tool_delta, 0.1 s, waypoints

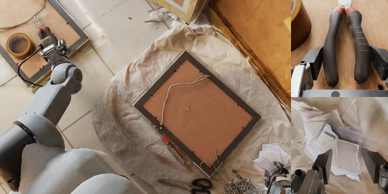R 476 1310 -30, 15 93 34, -54 37 -75, 45. L -384 1295 462, -40 65 65, 85 0 53, 62. Camera 1329, 0 98 18, 100 0 0

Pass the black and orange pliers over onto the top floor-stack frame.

R498502500500500500501 L501500500499500501459
